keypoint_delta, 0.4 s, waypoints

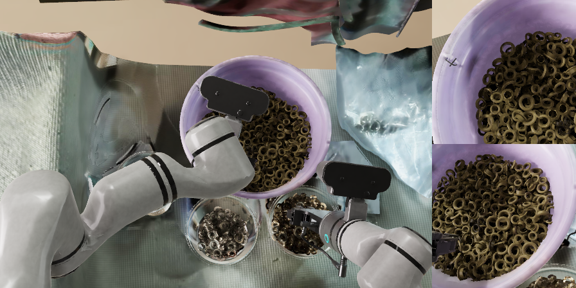R 151 978 184, -19 91 36, 97 22 -5, 15. L 24 973 277, 8 97 24, 94 1 -33, 33. Camera 1063, 0 95 30, 100 0 0

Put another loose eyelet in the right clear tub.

R501510500485496500514503499 L507532506497499501506500498
